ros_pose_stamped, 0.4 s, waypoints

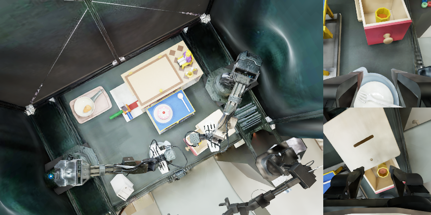R -203 -227 159, 2 1 -100, -94 34 -1, 53. L -177 -2 142, -5 -62 -78, -100 7 1, 41. Camera -109 9 1459, 12 -7 -99, -48 -88 0
right_pose: {position: {x: -0.2029, y: -0.2266, z: 0.1593}, orientation: {x: -0.575, y: 0.818, z: 0.001, w: 0.011}}
right_gripper: {position: 0.0535}
left_pose: {position: {x: -0.1773, y: -0.0021, z: 0.1417}, orientation: {x: 0.645, y: -0.688, z: 0.225, w: 0.244}}
left_gripper: {position: 0.0408}

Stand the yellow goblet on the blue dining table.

right_pose: {position: {x: -0.2051, y: -0.1877, z: 0.1426}, orientation: {x: -0.522, y: 0.853, z: 0.009, w: -0.002}}
right_gripper: {position: 0.0522}
left_pose: {position: {x: -0.1839, y: 0.0030, z: 0.1328}, orientation: {x: 0.637, y: -0.699, z: 0.221, w: 0.238}}
left_gripper: {position: 0.0416}
